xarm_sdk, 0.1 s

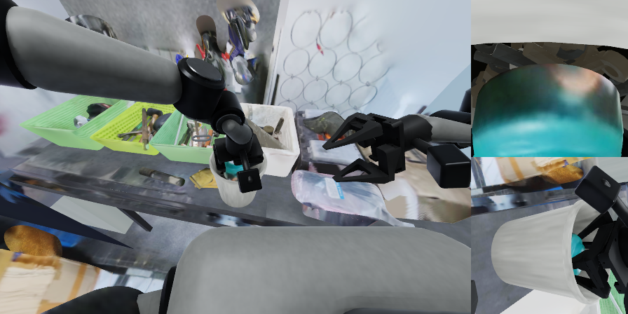R 256 -134 209, -15 87 -47, 28 49 83, 79. L 332 58 108, 17 5 -98, -23 97 1, 65. Base. Camera 62 59 424, 70 0 -72, 0 -100 0
right.set_servo_cartesian([256.3, -134.1, 208.7, 119.4, -18.4, 179.4])
right.set_gripper_position(748)
left.set_servo_cartesian([331.7, 57.7, 108.3, 179.5, 10.0, -166.6])
left.set_gripper_position(617)
base.move(0.0, 0.0, 0.0)

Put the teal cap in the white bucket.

right.set_gripper_position(754)
left.set_servo_cartesian([331.0, 57.8, 99.1, 179.3, 9.7, -166.7])
left.set_gripper_position(236)
